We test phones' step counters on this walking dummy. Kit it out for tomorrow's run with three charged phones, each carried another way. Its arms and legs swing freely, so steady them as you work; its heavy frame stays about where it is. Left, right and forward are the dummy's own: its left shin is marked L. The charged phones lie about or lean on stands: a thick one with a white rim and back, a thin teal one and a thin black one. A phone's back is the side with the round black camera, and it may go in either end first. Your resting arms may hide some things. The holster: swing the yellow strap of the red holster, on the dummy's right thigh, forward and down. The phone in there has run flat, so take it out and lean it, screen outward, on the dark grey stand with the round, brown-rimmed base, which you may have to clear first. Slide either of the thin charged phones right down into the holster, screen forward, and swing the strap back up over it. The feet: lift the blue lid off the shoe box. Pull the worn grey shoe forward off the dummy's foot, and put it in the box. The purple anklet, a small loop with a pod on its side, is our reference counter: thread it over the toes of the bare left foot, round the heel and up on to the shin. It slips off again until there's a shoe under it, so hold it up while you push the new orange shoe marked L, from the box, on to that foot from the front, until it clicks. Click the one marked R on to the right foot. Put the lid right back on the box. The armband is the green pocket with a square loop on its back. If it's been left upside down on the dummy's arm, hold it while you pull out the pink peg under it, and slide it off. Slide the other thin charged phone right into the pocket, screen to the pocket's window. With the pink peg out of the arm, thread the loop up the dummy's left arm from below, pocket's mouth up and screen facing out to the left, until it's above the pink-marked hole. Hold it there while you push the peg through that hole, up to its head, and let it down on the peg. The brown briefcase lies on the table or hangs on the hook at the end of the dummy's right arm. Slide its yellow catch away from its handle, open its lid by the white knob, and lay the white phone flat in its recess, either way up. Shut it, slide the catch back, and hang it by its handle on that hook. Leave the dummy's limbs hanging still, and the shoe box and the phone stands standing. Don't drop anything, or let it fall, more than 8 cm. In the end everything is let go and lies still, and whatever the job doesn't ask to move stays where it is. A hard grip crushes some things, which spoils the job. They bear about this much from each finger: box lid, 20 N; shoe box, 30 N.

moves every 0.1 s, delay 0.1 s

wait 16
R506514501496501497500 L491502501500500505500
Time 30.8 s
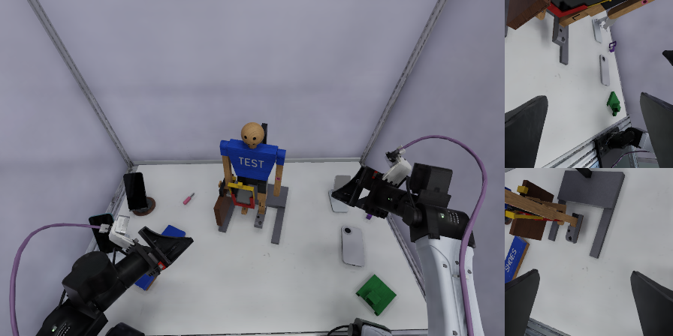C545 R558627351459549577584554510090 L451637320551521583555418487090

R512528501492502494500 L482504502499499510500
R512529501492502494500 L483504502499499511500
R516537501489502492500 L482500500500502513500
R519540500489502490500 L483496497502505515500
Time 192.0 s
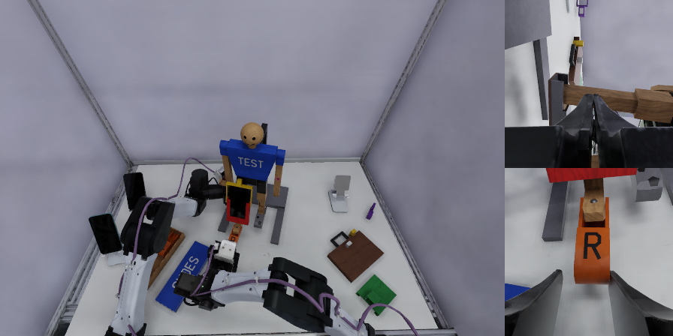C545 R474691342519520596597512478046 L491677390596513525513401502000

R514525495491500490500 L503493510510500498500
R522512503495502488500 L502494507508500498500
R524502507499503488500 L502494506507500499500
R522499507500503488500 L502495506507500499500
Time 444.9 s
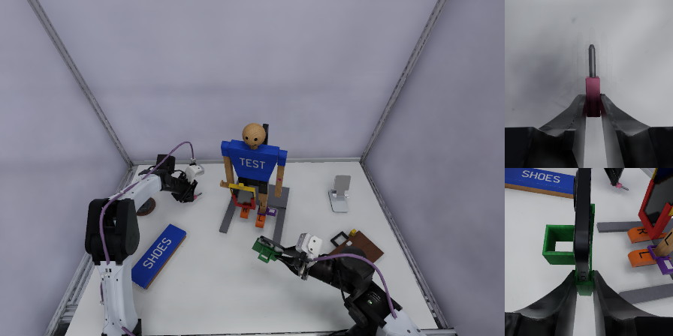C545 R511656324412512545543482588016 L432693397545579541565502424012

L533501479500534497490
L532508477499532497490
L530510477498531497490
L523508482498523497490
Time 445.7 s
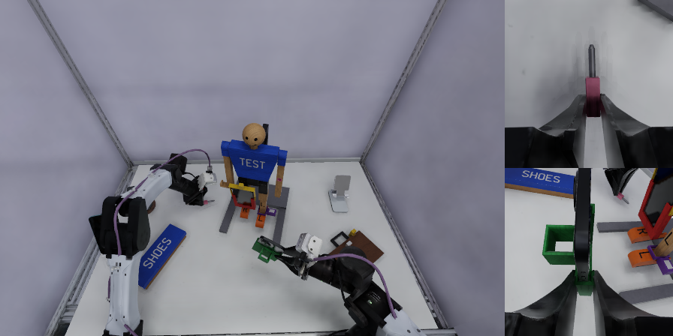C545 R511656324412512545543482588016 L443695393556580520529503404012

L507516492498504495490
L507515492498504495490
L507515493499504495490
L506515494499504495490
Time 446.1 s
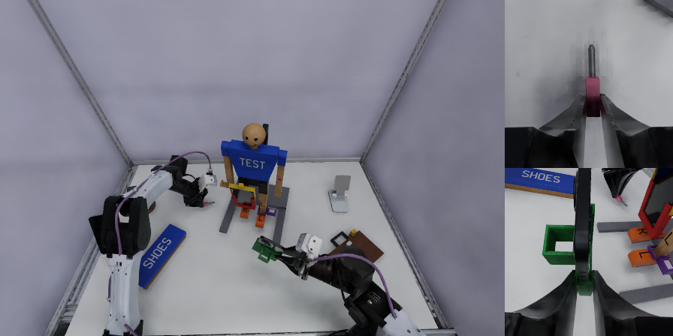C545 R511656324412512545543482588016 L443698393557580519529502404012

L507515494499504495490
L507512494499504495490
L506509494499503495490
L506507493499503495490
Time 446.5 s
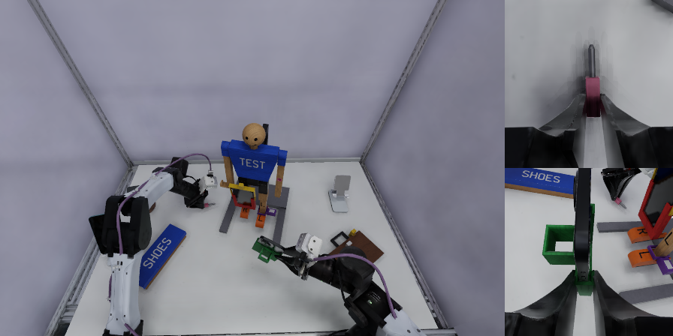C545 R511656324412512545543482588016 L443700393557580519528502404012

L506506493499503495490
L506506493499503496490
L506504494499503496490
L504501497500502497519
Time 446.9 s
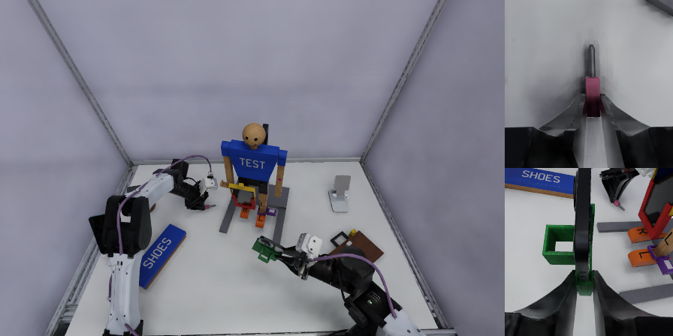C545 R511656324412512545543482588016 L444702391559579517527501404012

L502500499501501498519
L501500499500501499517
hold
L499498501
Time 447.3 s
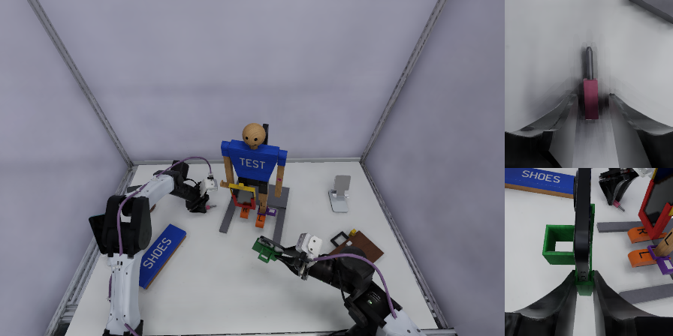C545 R511656324412512545543482588016 L445702391561577516525500403030

hold
hold
hold
hold
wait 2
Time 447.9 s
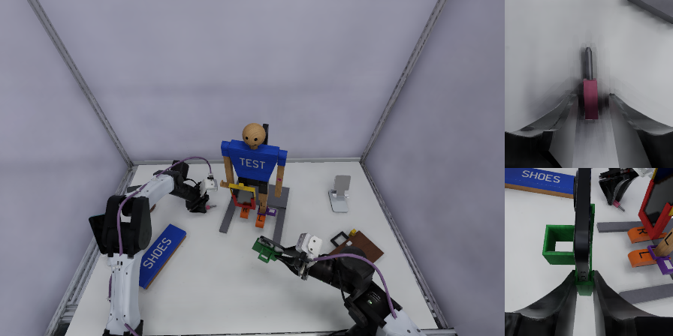C545 R511656324412512545543482588016 L445702391561577516525500403030

hold
hold
hold
hold
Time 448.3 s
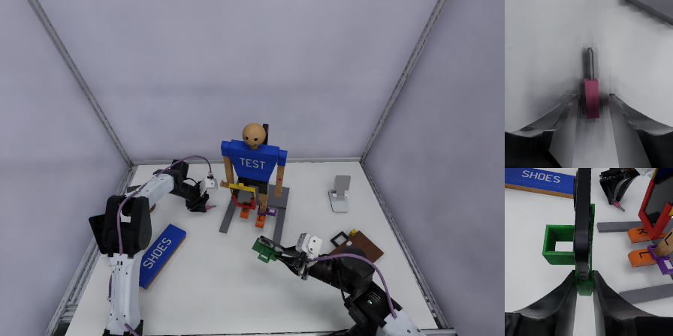C545 R511656324412512545543482588016 L445701391561577516525500403030

hold
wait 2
R503501504499505500490 L500485500
R505502507498510500490 L500470499500499501500
R506502507497511501490 L499468500
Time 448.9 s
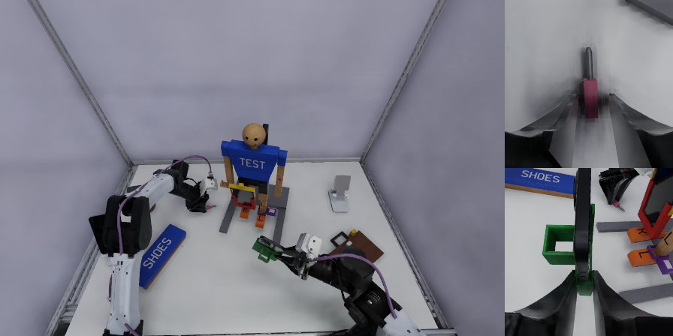C545 R511656324412512546544482588016 L445701391561578516525500403030

R509504511495517501490 L497469496495493500500
R513508515493522501490 L495473491490487500500
R516511518492527501490 L494478489486481500500
R519513520491530501490 L494482489484478500500
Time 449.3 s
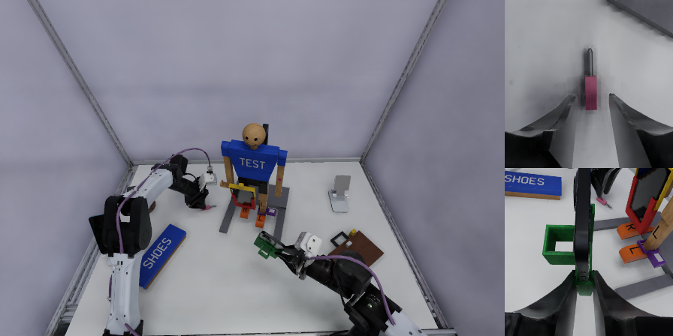C545 R511655326418512557555484582016 L445695391561578514529495405030

R523513522491532501490 L493484490484476500500
R525514523490534501490 L493484491484475500500
R526514524490534501490 L492485493484474500500
R526512523491535502490 L491484494484473500500
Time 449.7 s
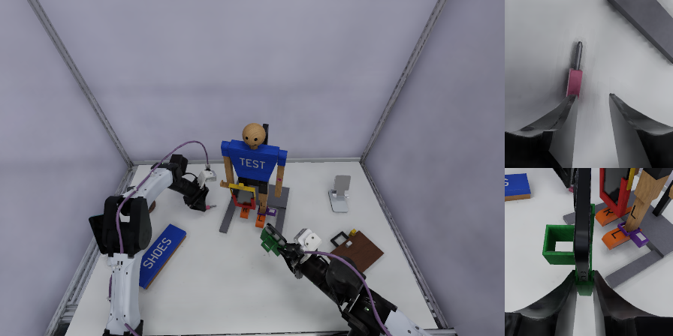C545 R515658330434515574573489567016 L445695387560579512546478414030

R525507523492535502490 L491484495484473501500
R524501523494535503490 L490484495485473501500
R522495526495535504490 L490484496485473501500
R521493528496535505490 L490486496485472501500
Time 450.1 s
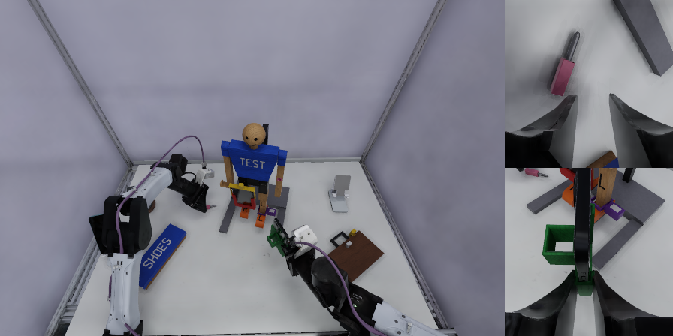C545 R519663335457524587589492545016 L446694385558581511563465431030

R519494530496534505490 L490486497485472501500
R517496531496534505490 L490486497485472501500
R513497534496533504490 L491486497485472501500
R511499537495533503490 L491485498485472501500
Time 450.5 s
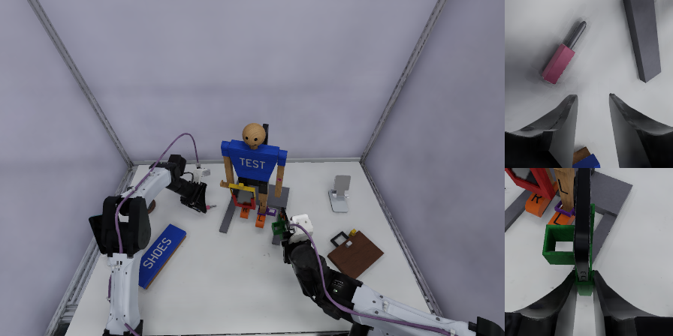C545 R521664343482528594598497520016 L445694383556582510576455453030

R512500538495532502490 L491485498486472501500
R514501537495532501490 L491485499486472502500
R514501533496526500490 L491486500486471502500
R513500530497521499490 L492486500486471502500
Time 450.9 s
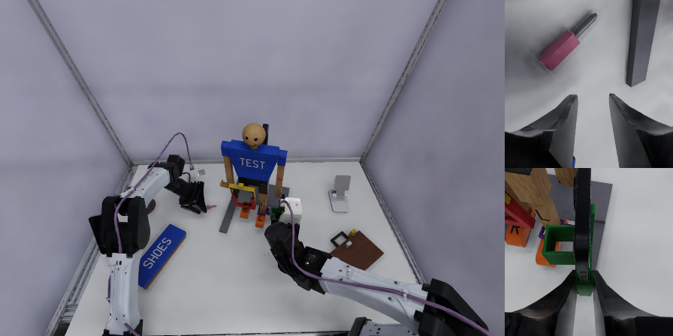C545 R518664355505532594600501495016 L445693382554584510583449479030

R512499527498515497490 L492485501487471502500
R511497527499511496490 L492485501487471502500
R511497518499508496490 L492486502491478502500
R512498510499506496490 L491486502491478502500
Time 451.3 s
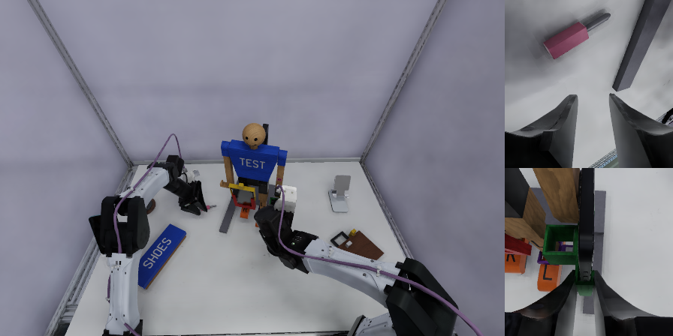C545 R518664364514534593599503484016 L446692382551585509585448506030

R511498503499505496490 L491486502490477502500
R509498502499504496490 L491486503489474502500
R509498502499504496490 L491486503488472502500
R509497502499504496490 L491486505488471502500
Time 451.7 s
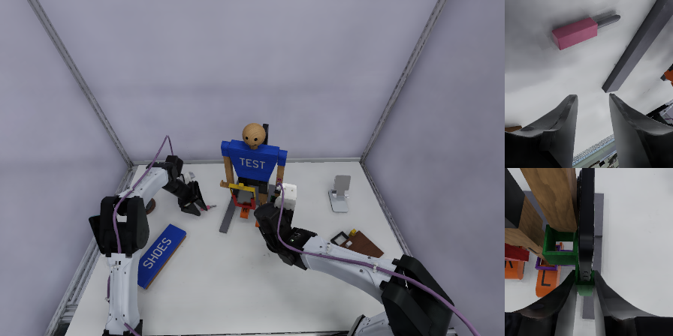C545 R518664365515534593598503483016 L446692381550586509582450528030

R509498501499504496490 L491486505488471502500
R509501500499504496490 L490487505488471502500
R508503499499503496490 L490487505488470502500
R506503499499502497490 L489487505488470503500
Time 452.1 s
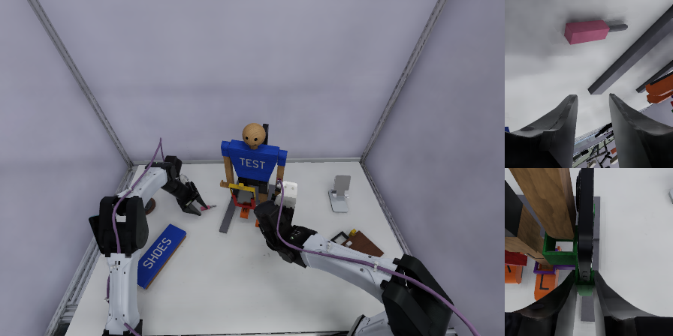C545 R519663366518534592598501481016 L446691383548587508572455553030

R503501499 L489488505488470503500
L489488505488470503500
L488488505488470503500
L487488505488470503500
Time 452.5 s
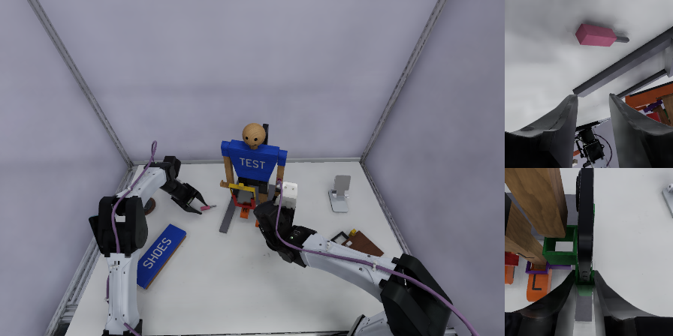C545 R521663366520534592598499479016 L445691384546588509557463574030

L487488505488470503500
L486489505488469503500
L486489506489469503500
L485489506489469503500
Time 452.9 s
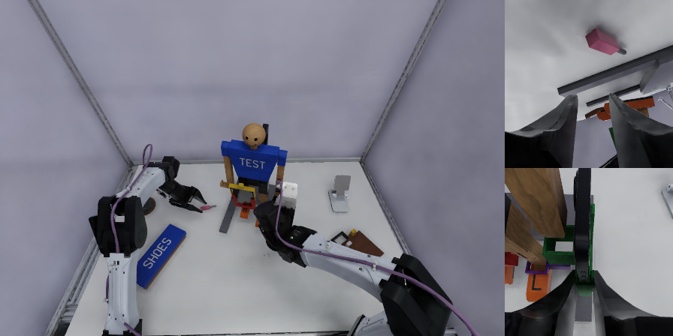C545 R521663366520534592598499479016 L444691386544590508537474589030

L485489505489469503500
L484490504488469504500
L483490504488469504500
L483490503488469504500
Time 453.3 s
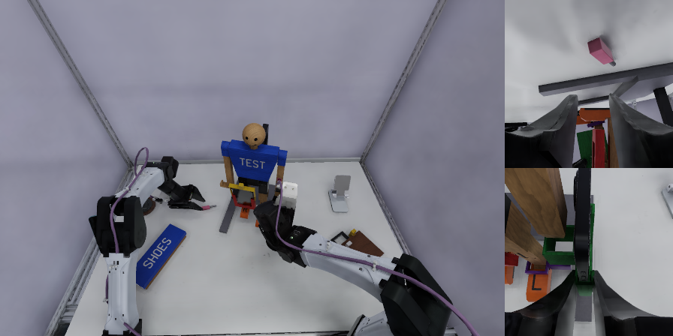C545 R521663366520534592598499479016 L443691388541591508513485598030

L482490504489469504500
L482490504491472504500
L482490504492474504500
L484489502495481504500
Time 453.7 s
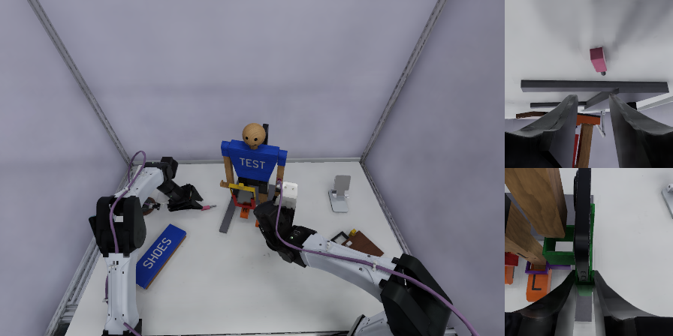C545 R521663366520534592598499479016 L441692390538592508489496599030

L486489500497486504500
L487488498499491503500
L488488498500493503500
L488488497500495503500
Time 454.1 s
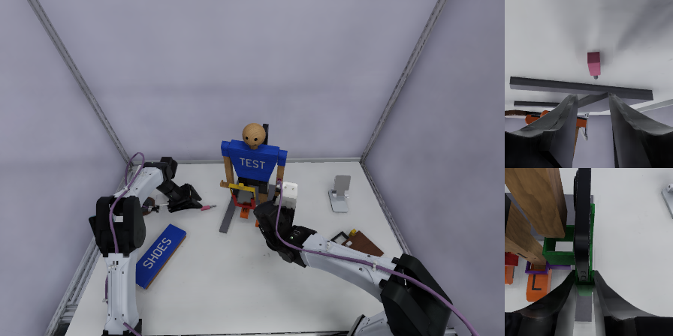C545 R521663366520534592598499479016 L440693391537592508479500598030

L489488497500495503500
L490489497500496503500
L494493497500498503500
L497499497
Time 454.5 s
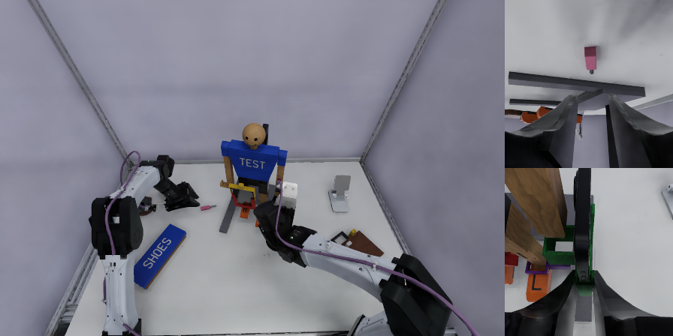C545 R521663366520534592598499479016 L437689391535593510475499597030

L500505497
L501506498
L501505499
L502503500
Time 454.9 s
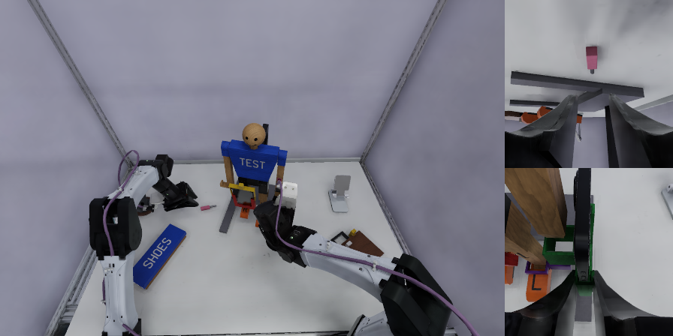C545 R521663366520534592598499479016 L437688390534594510475499597030

L502503500
L502503500
L502503500
L502503500
L502503500
L506514502500500499500
L510523503500499499500
L511528504
L512528507
L512525509502498499500
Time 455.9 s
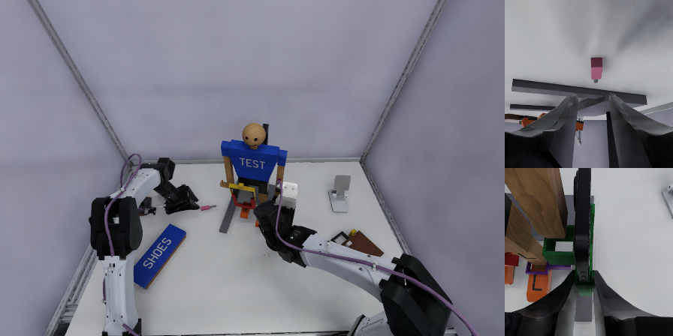C545 R521663366520534592598499479016 L438693389534594509474500597030

L510521509
L508519507
L506515508
L506515507
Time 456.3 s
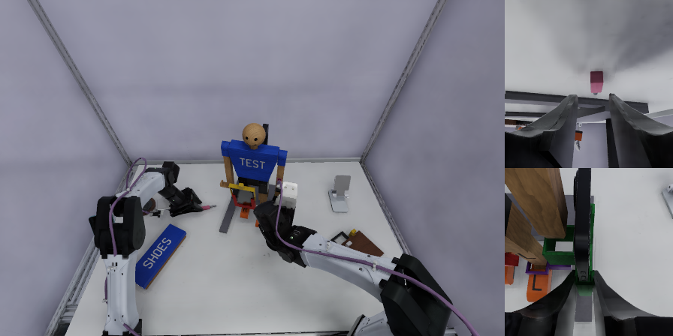C545 R521663366520534592598499479016 L440698391534594510473500596030

L506515505
L507516504
L507516503
L506514504
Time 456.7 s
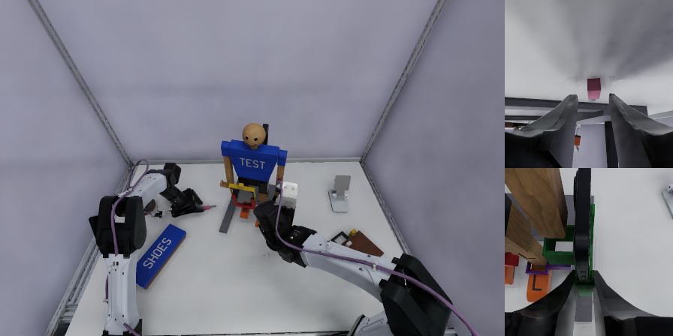C545 R521663366520534592598499479016 L441700391534593511473499596030

L504511503
L503509503
L503508502
L503508502
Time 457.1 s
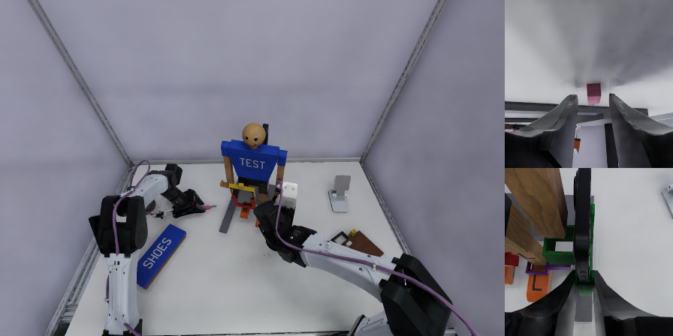C545 R521663366520534592598499479016 L441701392534593511473499596030

L503508502
L502507502
L502505501
L501502500
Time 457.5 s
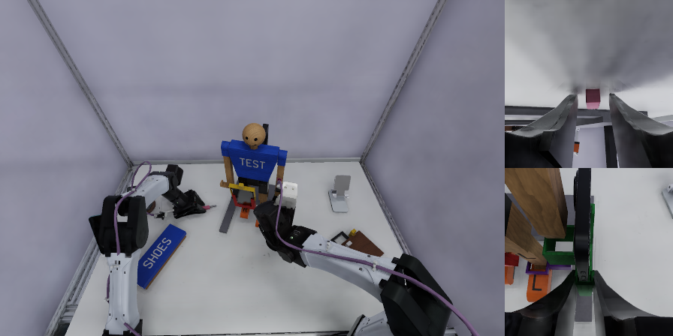C545 R521663366520534592598499479016 L442703392534593511473499596030

hold
L500498500500500500470
L500498500500500500470
L500498500500500500482
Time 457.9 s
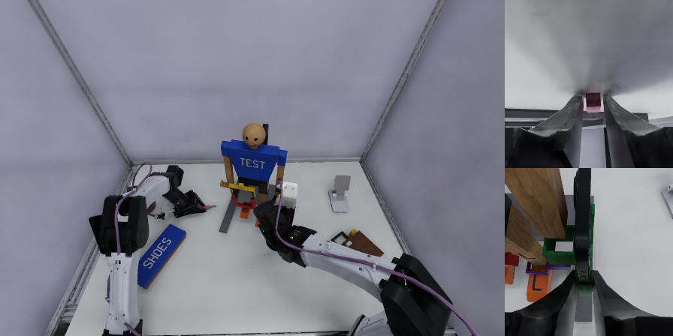C545 R521663366520534592598499479016 L442704392534593511472499596015

L500498500500500500489
L500498500500500500489
L500498500500500500489
hold
L500498500
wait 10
L500498501
R499499502502500500490 L500498501
R498498503504500501490 L500498502
R499498503504501500490 L500498502
L500498502
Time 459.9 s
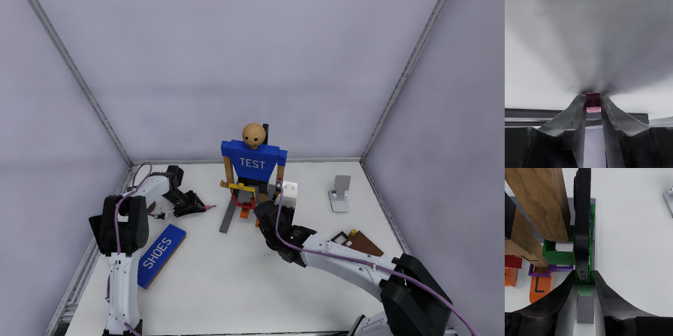C545 R520662367519533593598501479016 L442704392534593510472500596013

R503499500 L500499502
R504496499 L500499502
R505492498
R505486498
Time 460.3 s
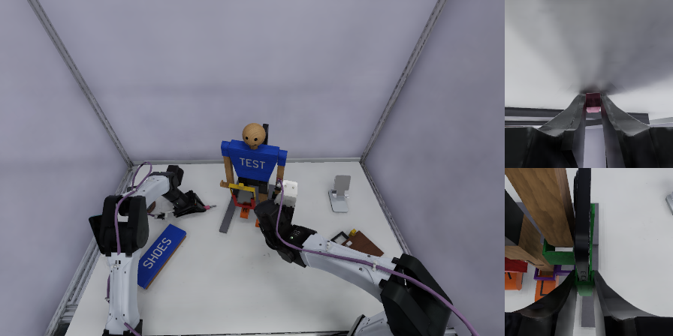C545 R519661367519531593598502480016 L442703392534594510472500596013

R505480498
R504473499
R505477498
R504481499
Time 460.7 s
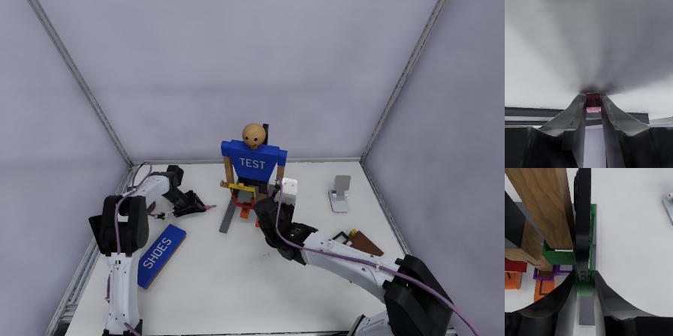C545 R520659367520532593598500479016 L442703392534594510472500596013

R503486499
R502489500
R502490500
R502490500
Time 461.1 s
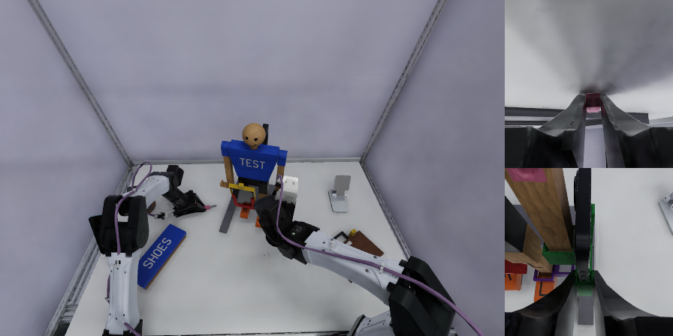C545 R520657367520532593598500479016 L442703392534594510472500596013

R502491500
R501494500
R501498499
R501501499
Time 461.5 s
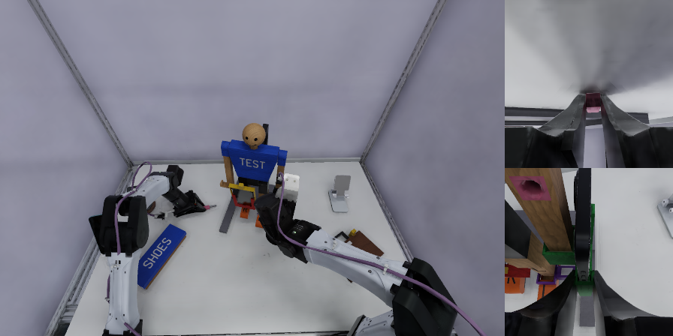C545 R520654367520531593598501478016 L442703392534593510472499596013

R501503499
R501503499
R501503499
R501502500
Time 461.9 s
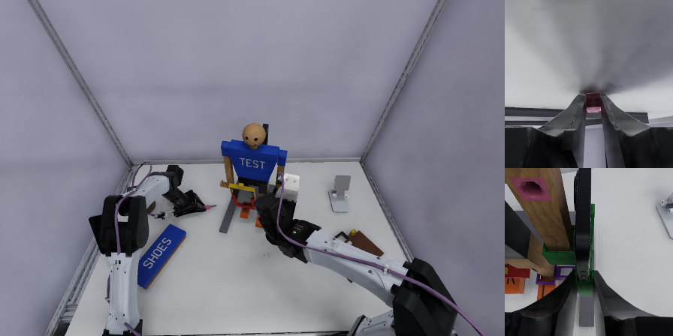C545 R520654367521530593598501478016 L442703392534593511472499596013

R500502500
R500502500
R500502500
R500502500
R500492500 L500486499
R501482499 L500471499
R501472499 L501464489503506500490
R501465500 L503461477505511500490
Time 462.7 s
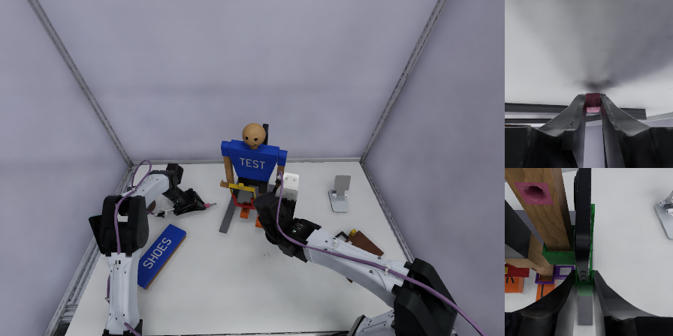C545 R520652367521531593598500478016 L442701393534593512472498596013

R502464499 L504467460509517500490
R502464498 L506475448511521500490
R502466498 L508485446513524500490
R502467497 L509491452516526500490
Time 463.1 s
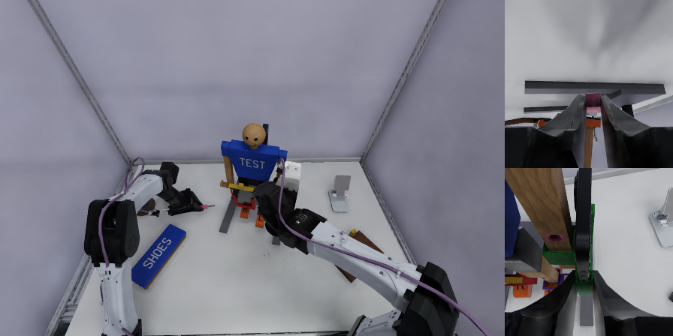C545 R520641367522530593597500477016 L442691383534593514484491598012

R502468497499498499490 L511492463519527499490
R502469497 L512493468520527499490
R502470497 L514491476521527499490
R502471498498498499490 L516490480521527499490
